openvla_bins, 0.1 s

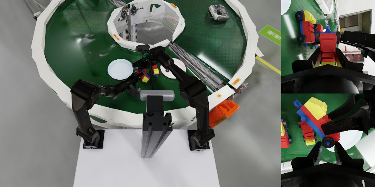R -2 -157 988, -36 18 92, -91 18 -38, 27. L 5 -114 1005, 71 -48 52, 30 -46 -84, 31. Camera 936, 1 -47 -88

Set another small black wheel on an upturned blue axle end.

128 129 129 128 128 128 47 128 128 128 128 128 128 43
